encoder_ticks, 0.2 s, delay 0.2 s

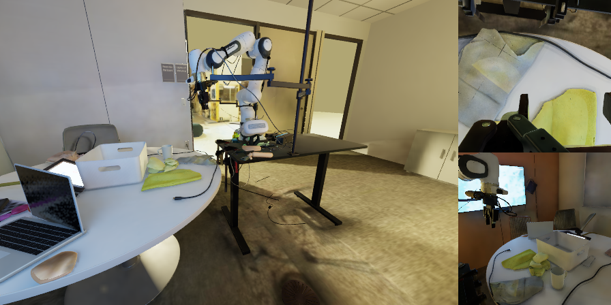R joints 8 -28 3 -149 7 114 -3, 343 92 399, -15 7 -99, -16 98 9, 69. Camera 519 1218 445, -28 -91 -30, -96 29 0
2141,1734,2083,358,2132,3347,2018,69

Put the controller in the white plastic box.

2187,1985,2205,429,2160,3280,2286,69
